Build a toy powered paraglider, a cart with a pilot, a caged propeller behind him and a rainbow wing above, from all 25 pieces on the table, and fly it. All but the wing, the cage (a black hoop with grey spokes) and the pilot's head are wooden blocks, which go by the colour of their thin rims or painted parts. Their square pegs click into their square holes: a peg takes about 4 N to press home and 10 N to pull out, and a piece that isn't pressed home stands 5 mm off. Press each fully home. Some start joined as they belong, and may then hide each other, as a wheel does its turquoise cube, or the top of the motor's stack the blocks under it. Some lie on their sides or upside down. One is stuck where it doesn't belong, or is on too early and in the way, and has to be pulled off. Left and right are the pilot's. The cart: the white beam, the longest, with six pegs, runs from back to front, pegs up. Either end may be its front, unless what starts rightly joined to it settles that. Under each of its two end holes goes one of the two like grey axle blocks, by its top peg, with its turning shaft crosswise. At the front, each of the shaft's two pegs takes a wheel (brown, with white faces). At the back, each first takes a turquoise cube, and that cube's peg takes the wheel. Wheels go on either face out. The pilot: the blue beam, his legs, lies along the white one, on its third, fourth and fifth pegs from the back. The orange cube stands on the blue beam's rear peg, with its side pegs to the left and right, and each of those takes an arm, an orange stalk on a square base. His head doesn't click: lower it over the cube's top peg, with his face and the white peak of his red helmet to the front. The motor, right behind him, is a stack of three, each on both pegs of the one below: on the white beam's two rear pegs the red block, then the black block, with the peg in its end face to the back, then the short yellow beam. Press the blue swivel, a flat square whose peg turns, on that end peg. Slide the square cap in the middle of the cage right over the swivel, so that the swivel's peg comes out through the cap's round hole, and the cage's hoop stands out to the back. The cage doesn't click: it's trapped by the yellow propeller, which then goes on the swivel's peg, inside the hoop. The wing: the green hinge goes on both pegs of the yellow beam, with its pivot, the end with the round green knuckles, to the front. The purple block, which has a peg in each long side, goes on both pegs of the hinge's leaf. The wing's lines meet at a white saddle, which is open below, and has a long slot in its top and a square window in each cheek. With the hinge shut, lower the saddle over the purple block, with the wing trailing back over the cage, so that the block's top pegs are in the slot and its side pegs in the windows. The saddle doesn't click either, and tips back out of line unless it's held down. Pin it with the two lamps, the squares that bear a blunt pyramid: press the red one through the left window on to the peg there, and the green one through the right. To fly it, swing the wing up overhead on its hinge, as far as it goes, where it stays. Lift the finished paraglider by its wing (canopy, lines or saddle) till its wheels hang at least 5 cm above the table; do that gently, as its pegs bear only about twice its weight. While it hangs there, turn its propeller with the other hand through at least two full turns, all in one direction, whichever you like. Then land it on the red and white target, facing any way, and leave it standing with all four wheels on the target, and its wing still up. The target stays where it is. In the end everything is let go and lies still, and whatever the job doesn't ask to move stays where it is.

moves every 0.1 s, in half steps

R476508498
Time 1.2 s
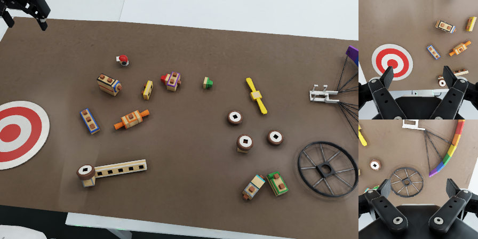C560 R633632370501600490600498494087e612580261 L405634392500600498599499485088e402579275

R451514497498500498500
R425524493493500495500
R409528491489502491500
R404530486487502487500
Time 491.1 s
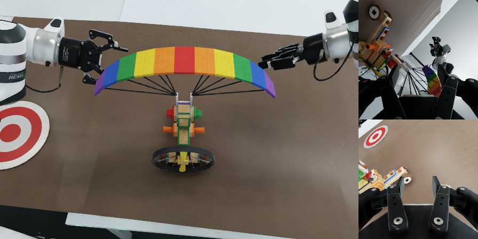C560 R562662388418555516543542579048e608581266 L467650379595531498525427563073e399579271

L526456542554520515508
L528456541554522515500
L530456537554522517508
L532456535552524517500
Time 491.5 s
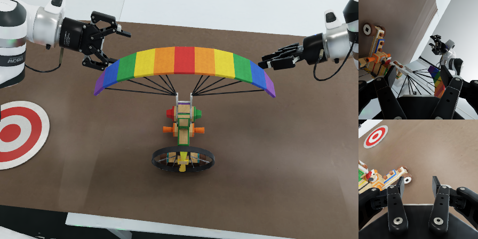C560 R562662388418555516543542579048e608581266 L470642384592539498536416541081e400579271

L535456533552524517508
L537454530552526515505
L539456524550528515500
L540456520550528515500
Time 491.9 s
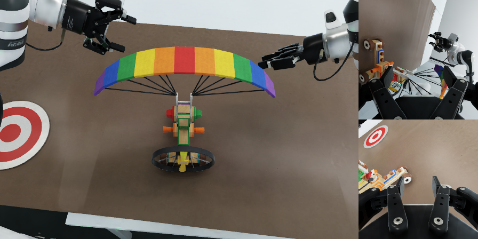C560 R562662388418555516543542579048e608581266 L473635387589545498545413518088e401579271

L542456516550530517500
L543456512550530517500
L545456506548532517500
L546456501548532515500
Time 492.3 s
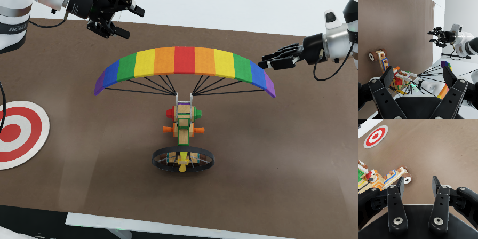C560 R562662388418555516543542579048e608581266 L479626388584555498554417489088e402579271

L546456495548534515500
L545458489548534515500
L545458483546536515500
L544458477546536515500
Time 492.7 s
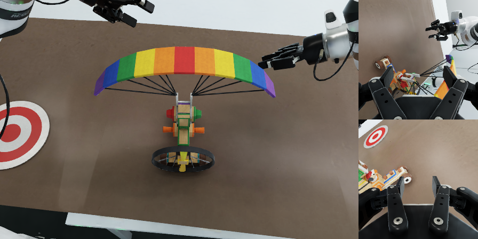C560 R562662388418555516543542579048e608581266 L485619386579562498557427463088e403578270

L543460472544538514500
L543462468544538514500
L543466464542540514500
L542468462542540516500
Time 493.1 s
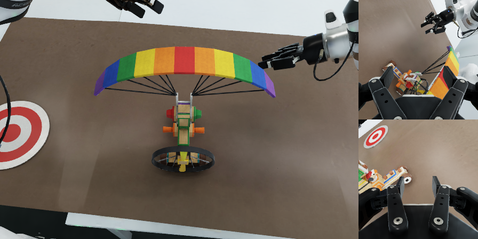C560 R562662388418555516543542579048e608581266 L489613382574567499554439442088e403578269

L542472458540542516500
L540472456540544516500
L539476452538544516500
L537476448536546516500
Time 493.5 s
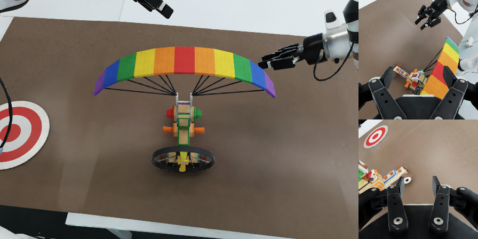C560 R562662388418555516543542579048e608581266 L496607376567574500545459421088e404578267

L537480444534548517500
L535482444534548517500
L534484442532548517500
L534486442532550517500
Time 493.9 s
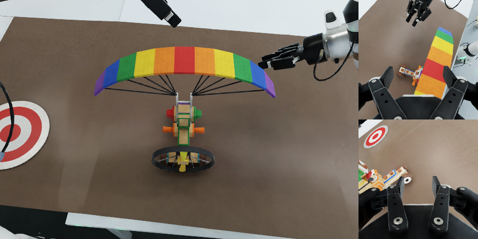C560 R562662388418555516543542579048e608581266 L500604368561580500530477408088e404578265

L532490438530550517500
L532492438530550517500
L530500441526546516500
L527506445519538512500
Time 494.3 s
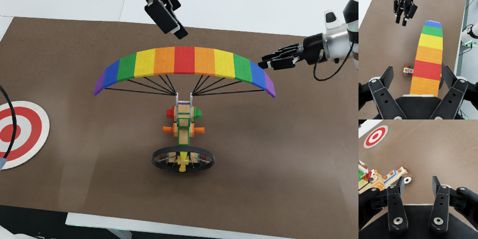C560 R562662388418555516543542579048e608581266 L505601360554584501512493401088e404578263

L521512452515532511500
L514514460511528509500
L507514471507522507500
L504518478503516506500
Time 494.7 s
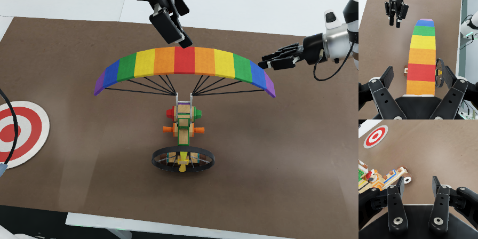C560 R562662388418555516543542580048e608581266 L508602356552586500503499400088e405578262

L502524484502512504500
L502528484500510504500
L502534484500510502500
L502534484502510502500
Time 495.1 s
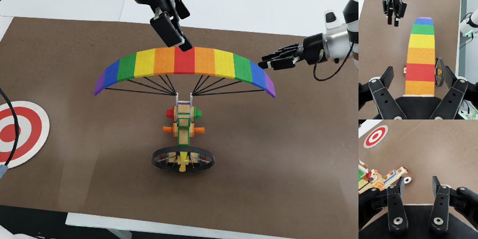C560 R562662388418555516543542580048e608581266 L508604355551586499502498400088e405578262

L503530486502510502500
L503524488502508500500
L503518488504508500500
L503514490504508500500
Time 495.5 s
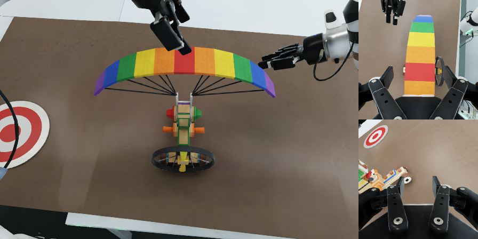C560 R562662388418555516543542580048e608581266 L508605355550586499502498400088e404578262

L503514488504508500500
L503514490502508500500
L503512492502506500500
L502508496
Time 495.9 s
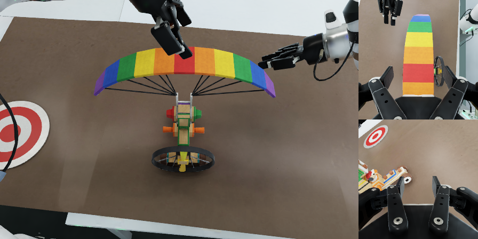C560 R562662388418555516543542580048e608581266 L508607354550586499499499400088e404578261

hold
hold
hold
hold
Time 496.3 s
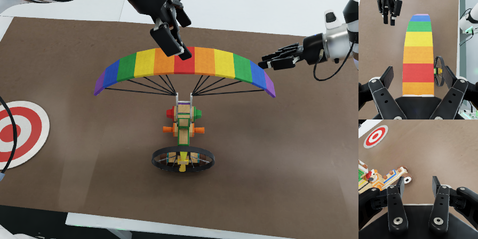C560 R562662388418555516543542580048e608581266 L508607354550586499498500400088e403578261

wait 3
L502520500
L502538500
L502554500
L502560498
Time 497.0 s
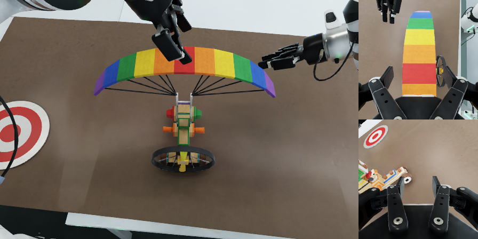C560 R562662388418555516543542580048e608581266 L508611354550587499498499400088e403578261

L500542496
L499534494
L501528492
L501526492
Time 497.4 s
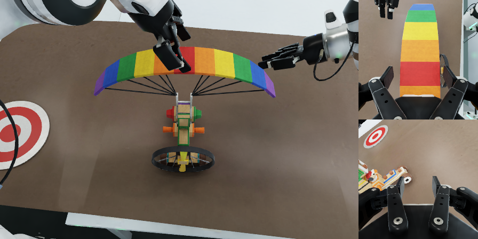C560 R562662388418555516543542580048e608581266 L508618354549587499498500400088e403578260

L503520494
L503518494
L505516493
L505516493
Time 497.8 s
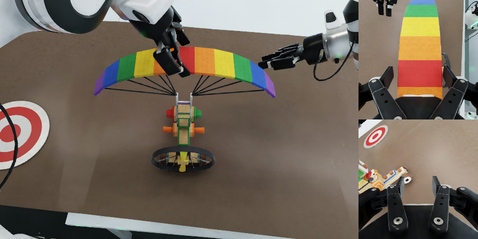C560 R562662388418555516543542580048e608581266 L508622354549587499498500400088e402578260

L507516493
L507514493
L507508493
L507500493
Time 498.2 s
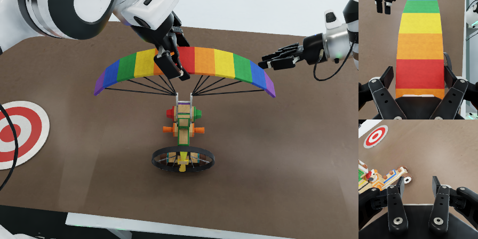C560 R562662388418555516543542580048e608581266 L508624354549587499498500400088e402578259

L507496493
L507494493
L508494495
L506496497
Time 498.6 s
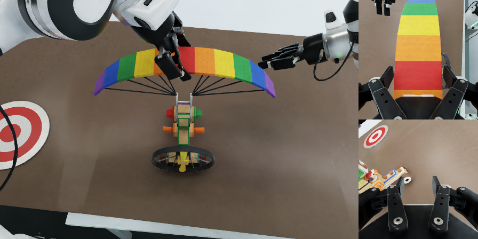C560 R562662388418555516543542580048e608581266 L508624353550587499498500400088e402578259

L502498500498500498460
L498500502500500500460
L498502502500500500460
L498502502500500500460
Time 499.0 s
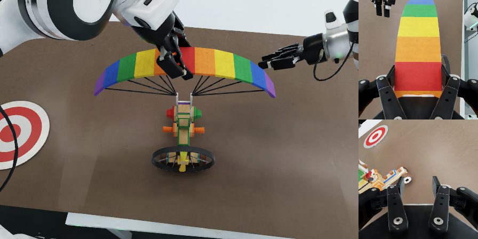C560 R562662388418555516543542580048e608581266 L509623353550586499498499400075e402578259

L498502502500500502460
L498502502500500502460
hold
hold
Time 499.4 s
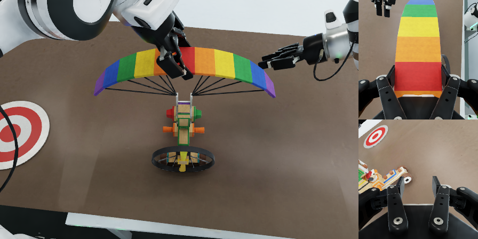C560 R562662388418555516543542580048e608581266 L509623353550586499498500400075e402578259

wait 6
L498492502
L498482502
L498464502
L498448502
L500432502
L505416506
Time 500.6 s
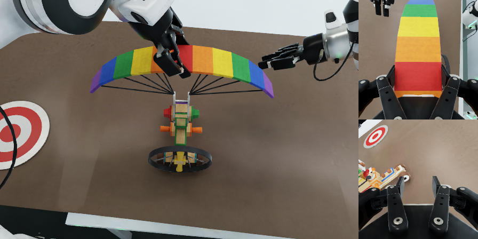C560 R562662388418555516543542580048e608581266 L507620353549587498497499400075e402578259

L501414514500494498490
L496418522500488498490
L485428536500482498490
L480436544500476498490
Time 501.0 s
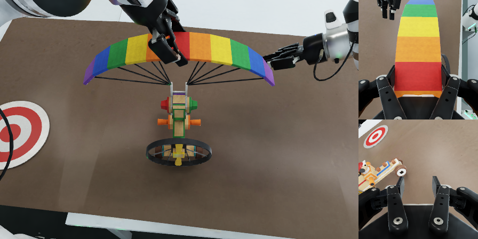C560 R562662388418555516543542580048e608581266 L505612355550587500501500400075e402578259

L473442549498472498490
L469446551498470498490
L465448552498468498490
L465450554500468498490
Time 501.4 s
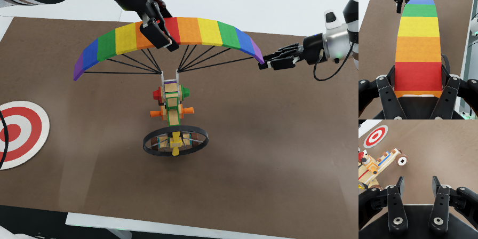C560 R562662388418555516543542580048e608581266 L499609362549587506513500401075e402578259

L463454554500468498490
L463454554500468498490
L463456554502468496490
L465456556502466496490
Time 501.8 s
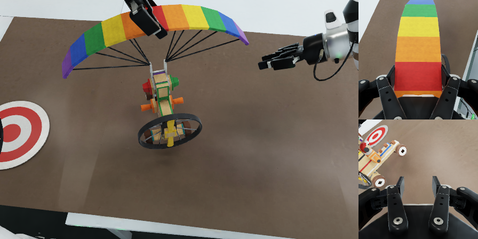C560 R562662388418555516543542580048e608581266 L493607368547587511525499403075e402578259

L466456558502466496490
L466458558504466496490
L466458560504466496490
L464460560504466496490
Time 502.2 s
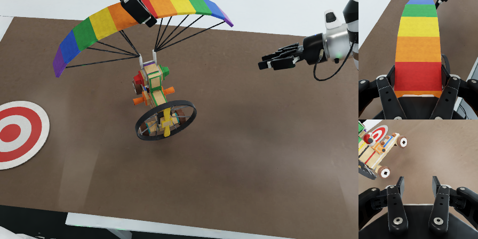C560 R562662388418555516543542580048e608581266 L485606376545588519540499408075e402578259

L464460560504466496490
L464460562504468496490
L466460564504468496490
L466462566504468496490
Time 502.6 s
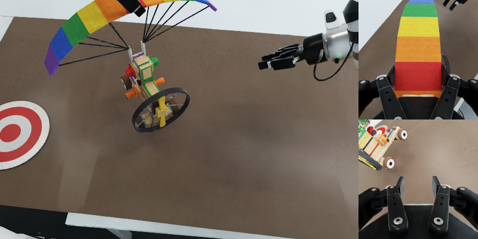C560 R562662388418555516543542580048e608581266 L478605382541588525552499415075e402578259

R477504506499496494500 L467462568504466496490
R455506511499492486500 L467464568504466496490
R430508519497484474500 L467464568504466496490
R414510529496480464500 L467464568503466494490
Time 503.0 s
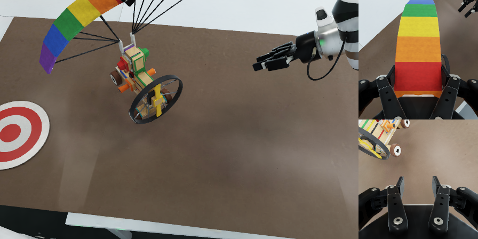C560 R556662387422561510542539582048e607581267 L471605389537588530564500423075e403578261

R405512538496476458507 L467464570505466493490
R406516544496474458507 L467464570506468495490
R406518548496470462510 L465464570506468495490
R408520547499464466500 L465464570504468496490
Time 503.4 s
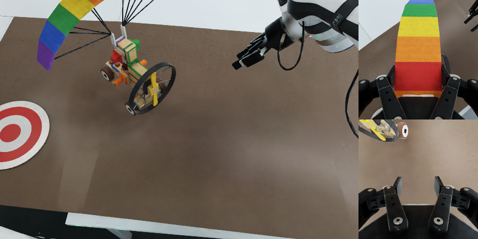C560 R542663390436577499537531588056e601584274 L464605397533588535574500433075e404578263

R410518545505468487506 L465464570506466495490
R408516545513474511500 L465466572506466495490
R412516543519484528506 L465466572506466495490
R409510539524490542500 L465466572506468495490
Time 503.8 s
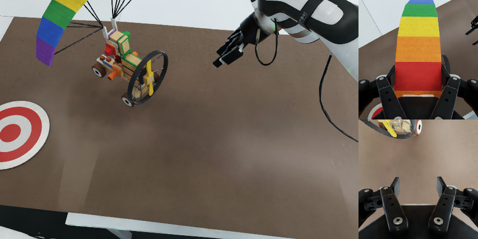C560 R528665395435576496525526593062e597589282 L457605404527588539583500444075e404578266

R409506537527498550500 L465466572506468495490
R409504533527502552500 L465464572506468495490
R412506529525506552500 L465466572506466495490
R414508527525508552500 L463466572508466495490
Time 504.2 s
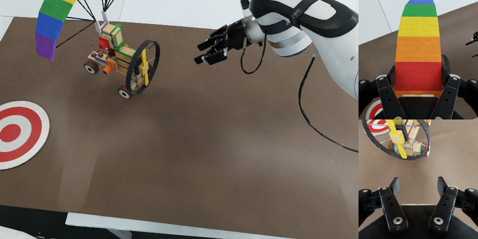C560 R513665399418558505519518596064e595592285 L450605411521588542590499456075e405579270

R414508529525510550500 L465466570508468495490
R416508529525512550500 L467466568508470495490
R417506530525514550500 L472466563508476497490
R417506532525514550500 L478466559508480497490
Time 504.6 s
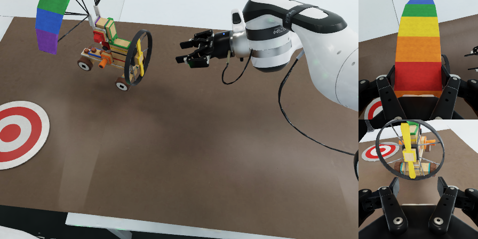C560 R499666402407534515520511597064e593595289 L444605417516588545594500466075e406579274

R419504536525516550500 L485466552508484497490
R424504540525516548500 L488466545508488495490
R445500538518514536500 L496464537508490497490
R452496539515512529500 L501464530508492497490
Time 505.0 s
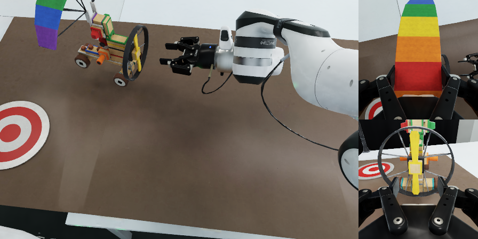C560 R488668404404515523524505597064e590599294 L441605421515588546595500469075e406580277

R458488538511510527500 L504464524508494497490
R459482536511508525500 L506466521506494497490
R463486532510508523500 L506466521506494497490
R475490529508506517500 L506466521506494497490
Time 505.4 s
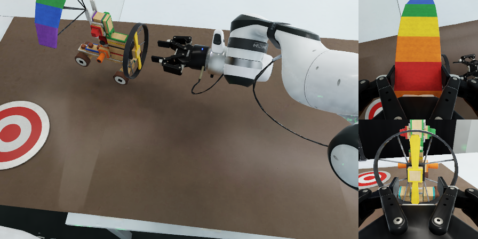C560 R481667406403505526526502597064e588604297 L441604422515587547595500470075e406580278

R479492526505506514500 L506470518506494497490
R481492526503506510500 L505480512
R480490524503506510500 L505492506
R478492524503506508500 L504498502
